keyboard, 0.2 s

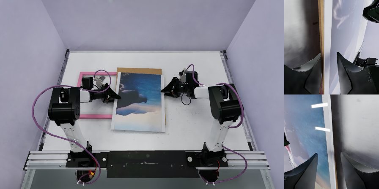R 142 900 551, -70 55 45, 59 80 -6, 39. L -144 901 509, 81 46 38, 48 -87 2, 23. Camera 934, 0 86 51, 100 0 0

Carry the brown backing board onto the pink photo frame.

L> x5
